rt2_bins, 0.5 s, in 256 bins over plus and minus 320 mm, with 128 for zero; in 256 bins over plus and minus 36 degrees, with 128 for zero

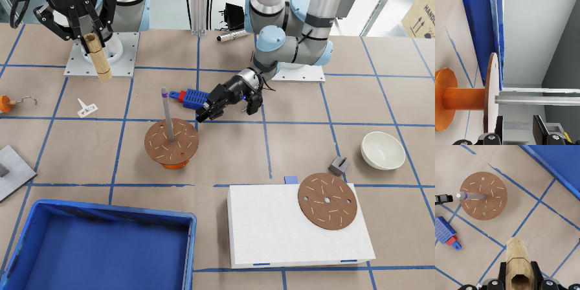R 433 -196 428, 1 0 -100, 57 -82 1, 29. L 380 13 126, 67 -74 -3, 3 -2 100, 34. Camera 878 10 813, -50 6 -86, 2 100 6

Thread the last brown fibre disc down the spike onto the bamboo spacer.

0 128 128 128 128 128 128 254 156 179 125 128 125 174 156
